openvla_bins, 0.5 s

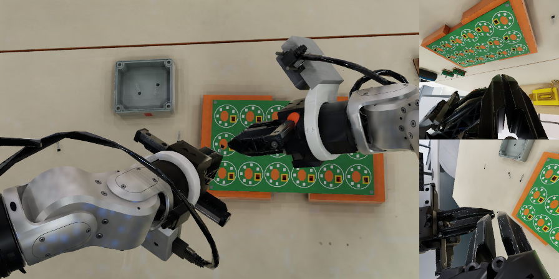R 33 2 580, -80 12 58, 51 -38 78, 9. L 5 20 590, 44 -22 87, -81 -50 29, 2. Camera 690, -8 -26 -96

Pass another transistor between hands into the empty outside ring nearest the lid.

125 130 131 122 126 128 26 129 126 125 129 128 128 0
